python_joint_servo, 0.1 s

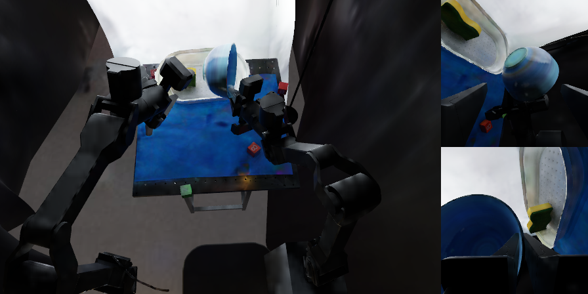R joints 18 108 49 49 -12 103, 475 -57 139, 85 50 -17, -27 14 -95, 3. L joints -17 84 71 -16 18 -60, 410 68 264, 70 -54 -46, 13 -54 83, 85. Camera -15 -3 817, 42 -2 -91, -6 -100 -1
right.servo_j([0.311, 1.886, 0.849, 0.861, -0.217, 1.790])
right.gripper.move(0.003)
left.servo_j([-0.295, 1.458, 1.233, -0.280, 0.318, -1.043])
left.gripper.move(0.085)

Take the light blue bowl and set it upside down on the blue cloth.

right.servo_j([0.321, 1.921, 0.706, 1.192, -0.305, 2.111])
right.gripper.move(0.000)
left.servo_j([-0.323, 1.519, 1.253, -0.212, 0.362, -1.196])
